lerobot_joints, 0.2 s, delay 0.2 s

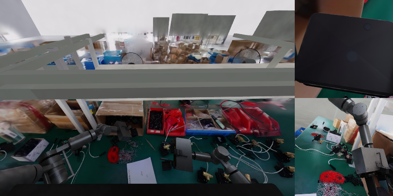R joints 105 -88 71 75 104 -66 67, 322 -89 268, 12 99 9, 94 -14 32, 74. L joints -119 -89 142 -55 -48 34 35, 548 117 95, 35 -62 -71, -87 -49 0, 68. Torso joints 109. Base. Camera 71 -2 837, 78 0 -62, 0 -100 0
{"right_j1.pos": 104.8, "right_j2.pos": -87.5, "right_j3.pos": 71.1, "right_j4.pos": 74.9, "right_j5.pos": 103.6, "right_j6.pos": -65.9, "right_j7.pos": 66.8, "right_grip.pos": 90, "left_j1.pos": -118.7, "left_j2.pos": -89.2, "left_j3.pos": 142.0, "left_j4.pos": -55.3, "left_j5.pos": -48.4, "left_j6.pos": 33.8, "left_j7.pos": 34.9, "left_grip.pos": 83, "t1.pos": 108.8, "forward.pos": 0.0, "left.pos": 0.0, "turn_left.pos": 0.0}

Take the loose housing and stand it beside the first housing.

{"right_j1.pos": 104.8, "right_j2.pos": -87.5, "right_j3.pos": 71.1, "right_j4.pos": 75.2, "right_j5.pos": 103.6, "right_j6.pos": -65.8, "right_j7.pos": 67.1, "right_grip.pos": 90, "left_j1.pos": -116.5, "left_j2.pos": -86.8, "left_j3.pos": 143.1, "left_j4.pos": -63.3, "left_j5.pos": -42.7, "left_j6.pos": 36.3, "left_j7.pos": 27.6, "left_grip.pos": 61, "t1.pos": 108.8, "forward.pos": -0.1, "left.pos": 0.0, "turn_left.pos": 0.0}
